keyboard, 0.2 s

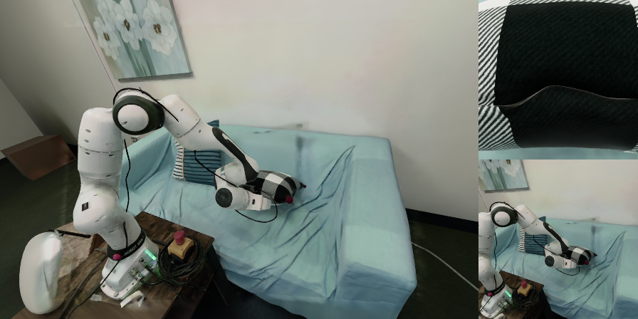R -18 721 719, 31 71 63, 90 -2 -43, 83. Camera 884, -8 53 84, 99 15 0

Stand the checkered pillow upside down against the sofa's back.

> d8 r26 w17
